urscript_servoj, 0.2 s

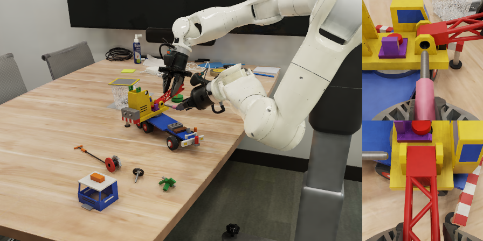R joints -9 -55 -10 -53 42 16 57, 557 -163 104, 11 48 -87, 97 -25 -1, 24. L joints 66 -75 -27 -97 -52 24 54, 478 -66 88, 83 -22 -50, -26 -97 -1, 14. Camera 47 1043 529, 33 -86 -38, -93 -36 -1
servoj([-0.1598, -0.9565, -0.1716, -0.9270, 0.7381, 0.2860, 0.9985]) # right
rq_move(188) # right
servoj([1.1470, -1.3060, -0.4772, -1.6920, -0.9030, 0.4199, 0.9507]) # left
rq_move(216) # left

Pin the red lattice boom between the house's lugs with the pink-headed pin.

rq_move(220) # right
servoj([1.1376, -1.3142, -0.4799, -1.6761, -0.9061, 0.4212, 0.9430]) # left
rq_move(254) # left
